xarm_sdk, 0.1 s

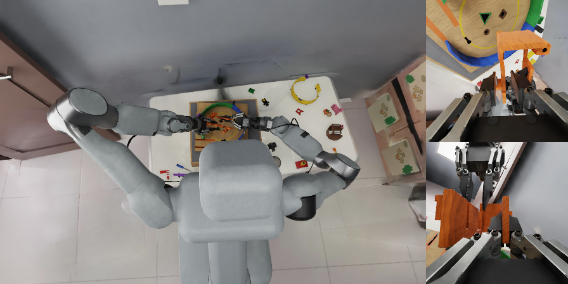R 418 -6 266, 19 98 9, 87 -21 45, 5. L 378 16 260, 19 -70 -69, 86 -21 46, 22. Camera -43 50 1316, 31 -1 -95, -5 -100 0
right.set_servo_cartesian([417.8, -6.4, 266.1, 78.3, -62.5, 179.4])
right.set_gripper_position(46)
left.set_servo_cartesian([378.1, 15.5, 259.8, 146.5, 34.4, 55.7])
left.set_gripper_position(186)

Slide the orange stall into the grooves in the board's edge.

right.set_gripper_position(0)
left.set_servo_cartesian([379.2, 10.3, 254.6, 146.5, 34.4, 55.7])
left.set_gripper_position(196)
